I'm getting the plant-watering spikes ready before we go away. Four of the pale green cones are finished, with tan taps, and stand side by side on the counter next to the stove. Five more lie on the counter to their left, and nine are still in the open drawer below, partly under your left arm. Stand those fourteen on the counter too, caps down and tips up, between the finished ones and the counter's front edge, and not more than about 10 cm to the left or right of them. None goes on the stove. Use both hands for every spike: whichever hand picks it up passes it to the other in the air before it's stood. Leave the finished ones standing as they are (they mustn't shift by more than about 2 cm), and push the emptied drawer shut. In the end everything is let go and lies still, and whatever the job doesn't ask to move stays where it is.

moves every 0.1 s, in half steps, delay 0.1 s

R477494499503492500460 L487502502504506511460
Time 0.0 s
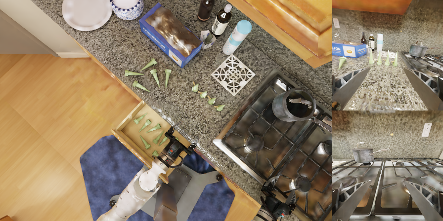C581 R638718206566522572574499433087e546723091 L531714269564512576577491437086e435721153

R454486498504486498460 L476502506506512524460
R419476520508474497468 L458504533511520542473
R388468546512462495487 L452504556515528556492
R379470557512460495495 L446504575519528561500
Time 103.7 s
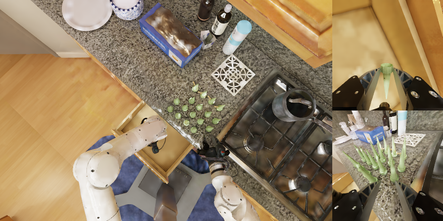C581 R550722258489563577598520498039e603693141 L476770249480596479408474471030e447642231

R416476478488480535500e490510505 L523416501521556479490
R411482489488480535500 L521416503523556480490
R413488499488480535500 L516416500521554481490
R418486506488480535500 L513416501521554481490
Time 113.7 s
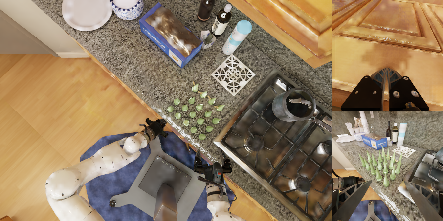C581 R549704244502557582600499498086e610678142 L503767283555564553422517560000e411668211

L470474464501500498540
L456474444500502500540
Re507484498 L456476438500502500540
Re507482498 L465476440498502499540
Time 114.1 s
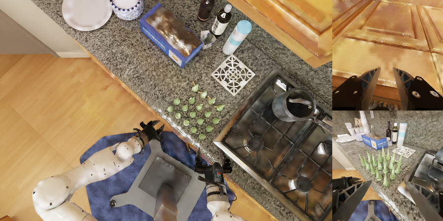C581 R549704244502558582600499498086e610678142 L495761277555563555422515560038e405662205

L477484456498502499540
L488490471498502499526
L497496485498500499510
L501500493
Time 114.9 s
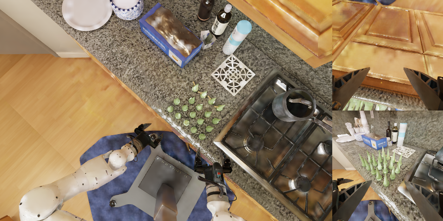C581 R549704244502557582600499498086e611676142 L490758269555563555422516560086e401656199

L504500498
hold
hold
hold
hold
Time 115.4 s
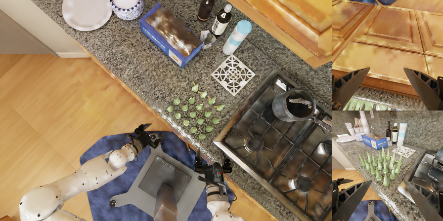C581 R549704244502557582600499498086e611676142 L490759269555563554422516560086e401656199

hold
hold
hold
hold
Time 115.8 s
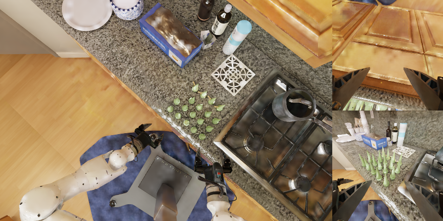C581 R549704244502557582600499498086e611676142 L490758269555563554422516560086e401656199

hold
hold
hold
hold
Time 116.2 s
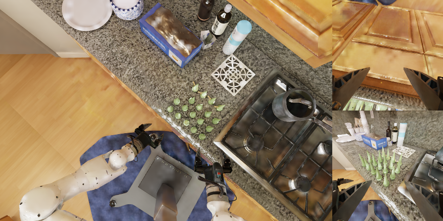C581 R549704244502557582600499498086e611676142 L490758269555563554422516560086e401656199

hold
hold
hold
hold
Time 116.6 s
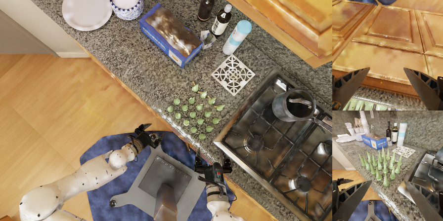C581 R549704244502557582600499498086e611676142 L490758269555563554422516560086e401656199

done
